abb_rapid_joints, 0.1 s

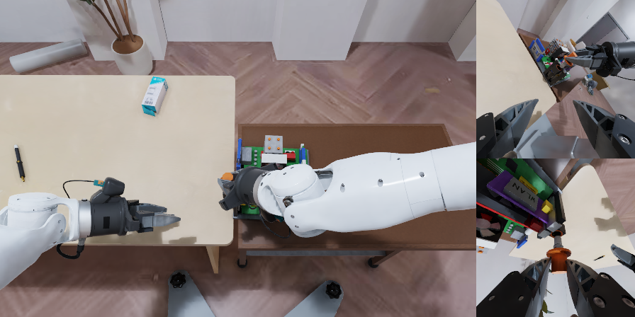R joints 14 -69 -36 -113 -58 -1 32, 420 106 163, 48 52 -71, -69 72 5, 24. L joints 17 0 19 -100 -91 17 -46, 335 241 135, 30 -83 -47, -50 -56 66, 66. Camera 85 64 814, 51 3 -86, 5 -100 0
T_ROB_R: MoveAbsJ [14.2,-68.9,-36.4,-112.6,-58.0,-1.4,32.5], vmax, fine, tool0;
T_ROB_R: g_MoveTo 24.1;
T_ROB_L: MoveAbsJ [17.5,0.3,19.0,-100.4,-90.7,17.5,-46.2], vmax, fine, tool0;
T_ROB_L: g_MoveTo 65.7;

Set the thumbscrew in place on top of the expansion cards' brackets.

T_ROB_R: MoveAbsJ [13.9,-69.1,-36.6,-112.2,-58.4,-1.2,32.4], vmax, fine, tool0;
T_ROB_R: g_MoveTo 0.0;
T_ROB_L: g_MoveTo 66.3;
